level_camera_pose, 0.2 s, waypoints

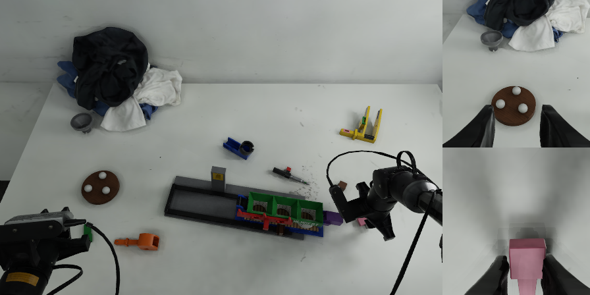R 373 755 301, 17 98 4, -22 0 98, 19. L -293 519 214, -12 40 91, 99 4 12, 29. Camera 774, 0 82 57, 100 0 0
R593689325517598504478500598019 L427630304488540591599504512029

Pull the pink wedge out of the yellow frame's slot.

R593690325517599504478500598008 L427630304487540591599504512030
